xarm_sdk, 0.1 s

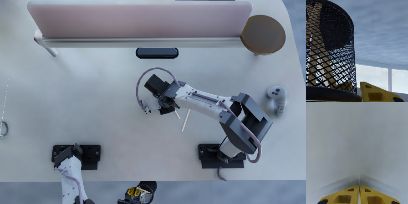R 211 -55 13, 9 11 -99, 96 24 12, 0. L -161 64 -73, 67 -22 -71, 20 97 -11, 7. Camera 2 -2 846, 26 -2 -97, -1 -100 1
right.set_servo_cartesian([211.2, -54.7, 12.6, 173.3, -5.1, 104.6])
right.set_gripper_position(0)
left.set_servo_cartesian([-161.4, 64.0, -72.9, -170.9, 44.3, 174.5])
left.set_gripper_position(61)

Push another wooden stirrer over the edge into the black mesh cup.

right.set_servo_cartesian([230.3, -49.1, 43.1, 170.0, -7.4, 107.9])
left.set_servo_cartesian([-161.3, 64.2, -73.1, -171.1, 44.4, 174.4])
left.set_gripper_position(0)
